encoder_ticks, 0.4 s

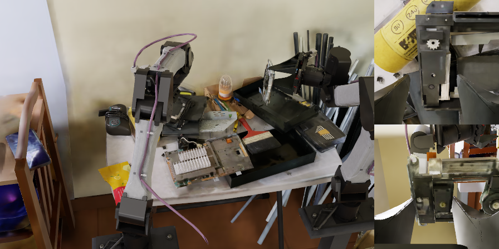R joints -6 80 40 44 -66 95, 329 -155 280, 50 86 2, -1 3 -100, 44. L joints -23 134 125 -79 -32 -85, 448 164 96, 24 47 -85, 89 -46 0, 58. Camera -663 266 967, 76 -13 -64, -17 -99 0
1979,2963,2504,2545,1298,3124,44,1785,3573,3468,1155,1685,1079,58

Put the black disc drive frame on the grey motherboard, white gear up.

1978,2965,2510,2547,1300,3121,0,1782,3602,3464,1158,1678,1076,57
